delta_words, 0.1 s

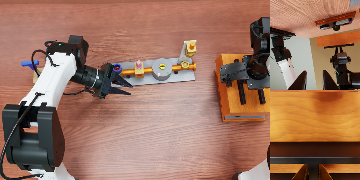R 355 747 308, 24 97 6, -3 -5 100, 10. L -38 716 269, 88 46 -15, 25 -18 95, 18. Camera 896, -2 94 35, 100 2 0

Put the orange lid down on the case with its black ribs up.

R right 15 down 9 away 1 tipnear 2 cw 1 tipright 6 close 10 L open 1
